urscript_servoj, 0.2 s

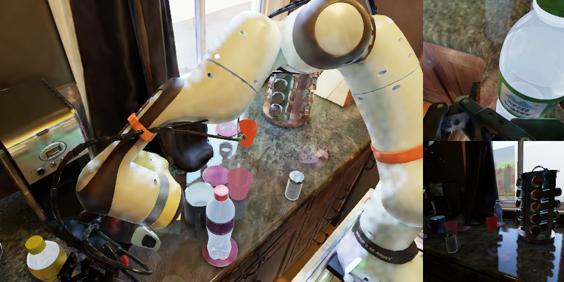R joints 9 41 50 -117 68 161 52, 308 610 121, -28 78 -57, 94 33 -1, 88. Camera -7 548 749, 55 -50 -66, -67 -74 0
servoj([0.1577, 0.7070, 0.8730, -2.0386, 1.1813, 2.8110, 0.9018])
rq_move(0)

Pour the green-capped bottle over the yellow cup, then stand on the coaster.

servoj([0.1860, 0.7234, 0.8500, -2.0094, 1.1709, 2.8134, 0.9080])
